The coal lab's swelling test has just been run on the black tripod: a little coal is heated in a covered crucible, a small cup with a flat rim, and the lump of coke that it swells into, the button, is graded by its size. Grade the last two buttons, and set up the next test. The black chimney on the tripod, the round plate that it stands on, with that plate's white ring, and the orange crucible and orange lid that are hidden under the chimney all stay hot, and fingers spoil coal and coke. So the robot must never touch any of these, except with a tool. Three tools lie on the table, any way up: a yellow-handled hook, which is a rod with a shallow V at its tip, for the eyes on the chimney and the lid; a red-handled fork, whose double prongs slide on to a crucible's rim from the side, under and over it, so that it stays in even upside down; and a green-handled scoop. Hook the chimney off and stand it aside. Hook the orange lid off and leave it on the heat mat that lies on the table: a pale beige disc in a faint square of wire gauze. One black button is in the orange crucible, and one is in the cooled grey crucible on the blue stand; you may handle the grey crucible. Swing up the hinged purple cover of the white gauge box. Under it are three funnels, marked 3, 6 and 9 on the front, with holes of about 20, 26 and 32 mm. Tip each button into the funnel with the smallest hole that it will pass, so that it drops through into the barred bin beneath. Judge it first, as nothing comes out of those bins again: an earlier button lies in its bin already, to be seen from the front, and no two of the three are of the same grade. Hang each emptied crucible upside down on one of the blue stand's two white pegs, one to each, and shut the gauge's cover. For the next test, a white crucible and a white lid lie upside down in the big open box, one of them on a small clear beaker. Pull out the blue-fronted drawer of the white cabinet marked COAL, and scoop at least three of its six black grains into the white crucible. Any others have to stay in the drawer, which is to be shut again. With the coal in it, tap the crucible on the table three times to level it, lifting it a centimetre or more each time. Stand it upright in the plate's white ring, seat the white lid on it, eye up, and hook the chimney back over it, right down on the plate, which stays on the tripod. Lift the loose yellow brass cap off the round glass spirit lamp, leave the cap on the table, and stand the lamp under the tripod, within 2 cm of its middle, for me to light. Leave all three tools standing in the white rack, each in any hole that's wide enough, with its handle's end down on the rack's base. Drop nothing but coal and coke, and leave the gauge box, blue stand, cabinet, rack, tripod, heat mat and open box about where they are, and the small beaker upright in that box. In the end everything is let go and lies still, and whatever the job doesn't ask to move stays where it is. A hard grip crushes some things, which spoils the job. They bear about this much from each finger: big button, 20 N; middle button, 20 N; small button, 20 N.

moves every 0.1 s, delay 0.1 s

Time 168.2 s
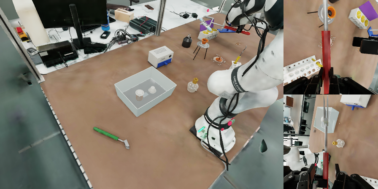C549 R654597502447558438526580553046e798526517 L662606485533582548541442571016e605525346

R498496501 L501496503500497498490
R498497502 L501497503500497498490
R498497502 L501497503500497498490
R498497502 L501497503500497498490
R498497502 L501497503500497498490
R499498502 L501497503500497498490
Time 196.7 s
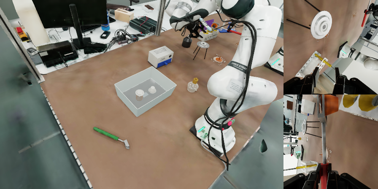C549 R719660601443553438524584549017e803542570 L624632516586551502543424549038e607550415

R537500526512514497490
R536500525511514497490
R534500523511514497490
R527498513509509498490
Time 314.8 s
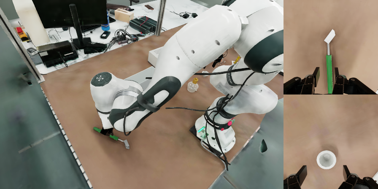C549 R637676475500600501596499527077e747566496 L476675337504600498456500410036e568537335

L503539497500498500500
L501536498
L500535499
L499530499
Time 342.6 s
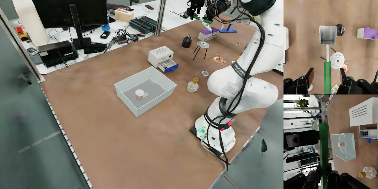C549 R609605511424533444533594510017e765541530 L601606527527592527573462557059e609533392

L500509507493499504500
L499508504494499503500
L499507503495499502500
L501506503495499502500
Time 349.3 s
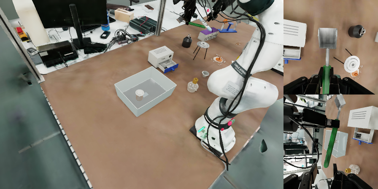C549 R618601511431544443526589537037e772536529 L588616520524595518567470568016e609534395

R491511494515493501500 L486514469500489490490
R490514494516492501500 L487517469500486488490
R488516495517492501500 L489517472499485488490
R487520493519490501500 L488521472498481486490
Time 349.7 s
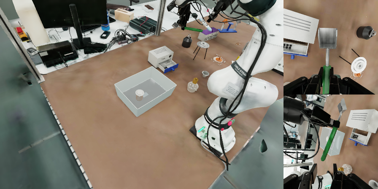C549 R618602508434551444522584550037e771537528 L581622512528594517558469575016e606533392

R486524492522487502500 L490523472497477484490
R486526491524485502500 L493523474496474483490
R486528491524484502500 L494524476496473483490
R486528491524484502500 L497522481495473483490
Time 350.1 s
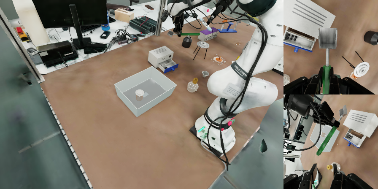C549 R617608505442562448511570571037e768539527 L575632503538591518536468588016e603532391

R487529492524483502500 L499521485495473483490
R488529493524483502500 L501520489494473483490
R489529493524482502500 L502521492494473483490
R490530494524482501500 L504522495493473484490
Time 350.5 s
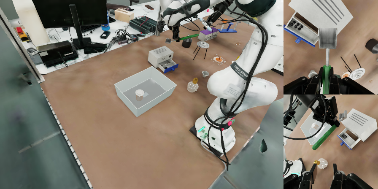C549 R616614502448571453499554584037e764542525 L574637499545587521513470595016e602532391

R490530494523481501500 L505522497492473484490
R490531495523481501500 L508521499492473484490
R490531495524481502500 L509520502492473484490
R491532496524481502500 L511519504492473483490
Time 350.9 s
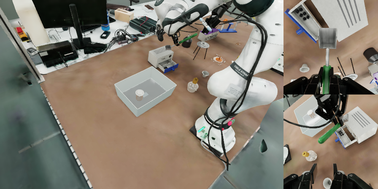C549 R615623499456581462479532592037e759545522 L575645497553581526483479596016e601534394

R492533496524481502500 L512518505492472483490
R492533497524481502500 L513518506492472484490
R492534498524481502500 L513518506492473484490
R492534499524481503500 L512523507493475485490
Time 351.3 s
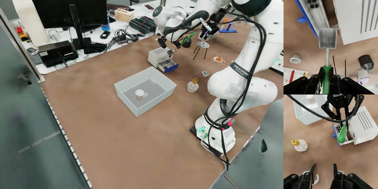C549 R615631498460587471463514592037e756548519 L578650499557576532461490592016e602535397

R492535499523480503500 L511527507493476487490
R491535499523480504500 L507530505495482491490
R491535499523480505500 L503531503497487495490
R490533500523482505500 L500527502499491497490
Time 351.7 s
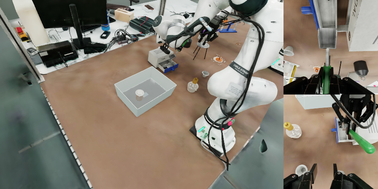C549 R616642496464591482443493582037e753551516 L582658500559571537445502584016e603538401

R491530500521484504500 L498523502500493498490
R493526500518486504500 L498518502501495499490
R493517501513490503500 L497512502501496499490
R494514502511492503500 L497506503502496500490
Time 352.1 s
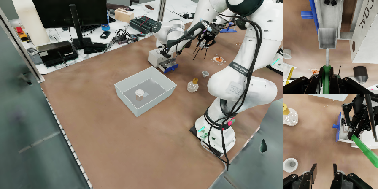C549 R615649495463593491432480571037e751554513 L582665499559571538443504582016e603540404

R494511503511493503500 L497502504502496500490
R495511503511493503500 L498500504502496500490
R495513502511493503500 L498500504502496500490
R496514501510493503500 L498500504502496500490
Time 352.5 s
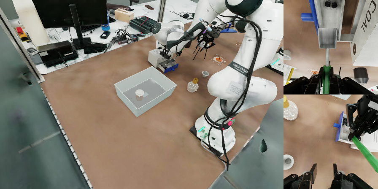C549 R614652495463593495428474565037e750555511 L582665499559571538443504582016e603541405

R496514501510493502500 L498500504502496500490
R497512502509494502500 L498500504502496500490
R497508502507496502500 L498500504502496500490
R496505502506497502500 L499500502502497500490
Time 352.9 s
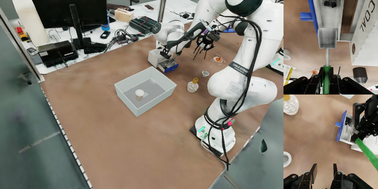C549 R614654495462593498425471560037e750556510 L582665500559571539442504581016e603541405

R496503502505498502500
R497503502505499502500 L500501498
R497503502505499502500 L500500498
R497503502504499502500 L500500498
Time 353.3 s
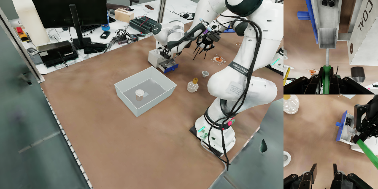C549 R614655495462593498425471559037e750557510 L582665501558571541441503580016e603541405

R497503502504499502500 L500500498
R497503502504499502500 L501500498
R497503502504499502500 L501500498
R497503502504499502500 L501500498
R497503502504499502500 L501500498
R498504501504499501500 L501500498
R499503500 L501499498
hold
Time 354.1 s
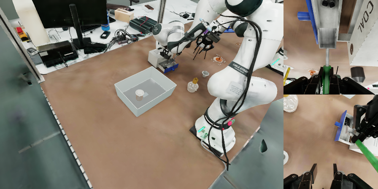C549 R614655495461592501424468557037e750557509 L582666500558571541440503580016e603541405

L501498499
R498499501 L501498500
R498499502 L501498500
R499499501 L501498500
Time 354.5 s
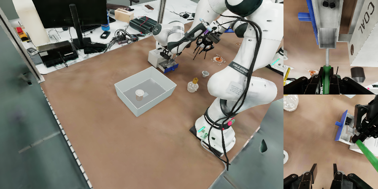C549 R614656495461592501424467556037e749557509 L582666500558571541440503580016e603541405

L501498500
L501498500
L500498500
L500500500500501499490
L500502500501501498490
L499504500501502498490
L499507499501502497490
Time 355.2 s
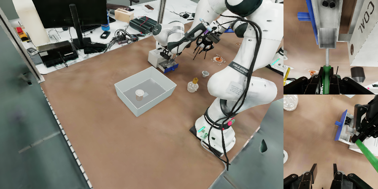C549 R614655496461592501424467556037e749557509 L582666501558570541440502580016e603541405

L499506499501502497490
L500506500500502497490
L501504500500502497490
L501503501
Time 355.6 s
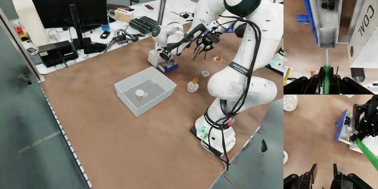C549 R614655495461592501425467557037e750557509 L581667500559569542441502581016e602542405

L501502502
L501502502
L501502502
L500502502
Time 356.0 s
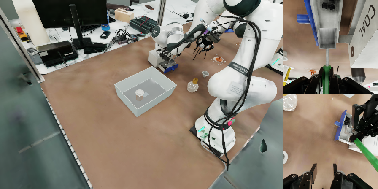C549 R614655496461592501425467557037e750557509 L582667500560569542441502581016e602542406

L499502502
L498502503
L498501503
L499500503
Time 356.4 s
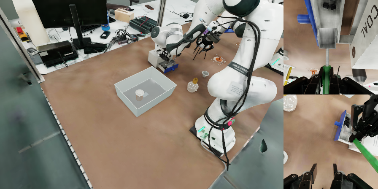C549 R614655495461592501425467557037e750557509 L582667500561568541442503581016e602542406

L499500503
L499500502
L499501501
hold
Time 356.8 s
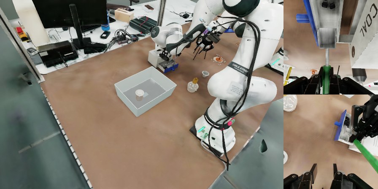C549 R614655495461592501425467557037e750557509 L582667500561568541442503581016e602543407

hold
hold
hold
hold
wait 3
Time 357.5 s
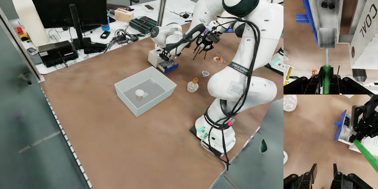C549 R614655495461592501425467557037e750557509 L582667500561568541442503582016e602543407

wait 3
L499501500
L499503500
L499506500
L500507500
L500508501
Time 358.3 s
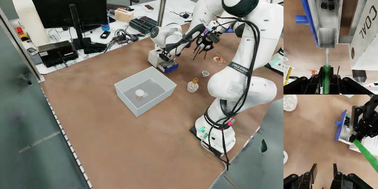C549 R614655496461592501425467557037e749557509 L581668500561568541442503581016e602543408

L500508501
L500508501
L500508501
L501506501
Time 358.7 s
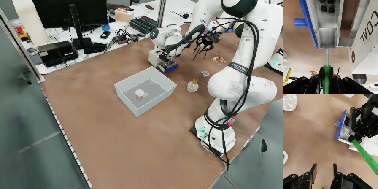C549 R614655496461592501425467557037e749557509 L581670500561568541442504581016e602544409

L501504501
L501502501
hold
hold
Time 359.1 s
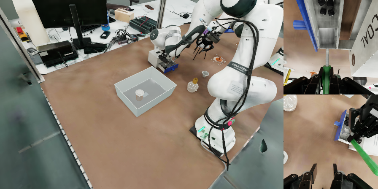C549 R614655496461592501425467557037e749557509 L581672500561568540442504581016e602545410

hold
hold
hold
hold
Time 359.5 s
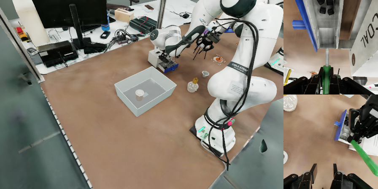C549 R614655496461592501425467557037e749557509 L581672500561568541442503582016e601545410

hold
L500502500
L499504500
L499506500
L499508499
L499509499
L499509499
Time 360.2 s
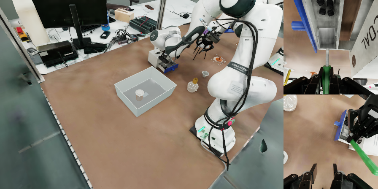C549 R614655496461592501425467557037e749557509 L581673500561568541442503582016e601546410

L498509499
L497508499
L496506499
L496504498
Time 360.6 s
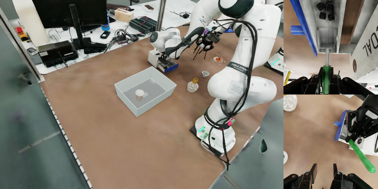C549 R614655496461592501425467557037e749557509 L581675500561568541442503581016e601547411

L495503498
L495503496
L494503495
L493503494
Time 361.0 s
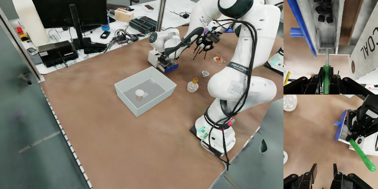C549 R614655496461592501425467557037e749557509 L580675500561568541442503581016e601547412

L492503492
L491503491
L491503490
L490504489
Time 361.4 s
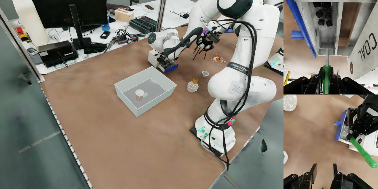C549 R614655496461592501425467557037e749557509 L578675499561567542441503581016e600547412

L490504489
L489504488
L489504487
L488504486498501502490
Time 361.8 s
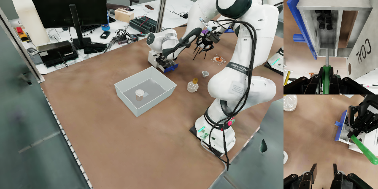C549 R614655496461592501425467557037e749557509 L576675498561566543441502581016e598547412

L488504485497501502490
L489503485497501502490
L489503484497502502490
L490503483497502502490
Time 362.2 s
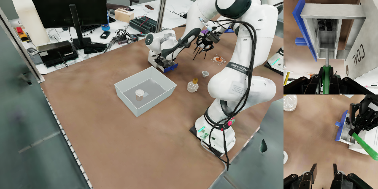C549 R614655496461592501425467557037e749557509 L573675497560567544440502580016e598547412

L490503482497503501490
L490503481497503501490
L490502481497503501490
L490502481497503501490
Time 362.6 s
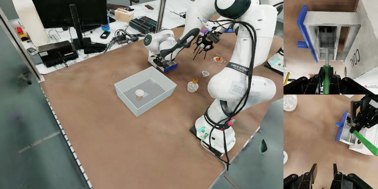C549 R614655496461592501425467557037e749557509 L570675496560567544440501580016e597548412

L493502484497503501490
L496502486497503501490
L499502487497503501490
L500502488497503501490
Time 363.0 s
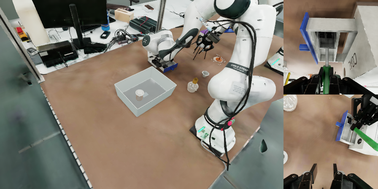C549 R614655496461592501425467557037e749557509 L569675495560566544440501580016e596548411

L500502488496503501490
L500502488496503501490
L500502488496503501490
L500502488496503501490
L500502488496503501490
L499502490497502501490
L500501493
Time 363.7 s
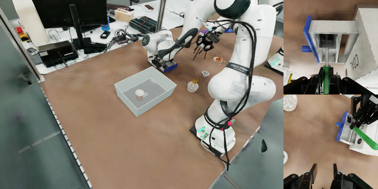C549 R614655496461592501425467557037e749557509 L569676493561567542442502581016e596548411

L501501497
L503500498
L503500498
L503500498
L503500498
L503500498
L503500498
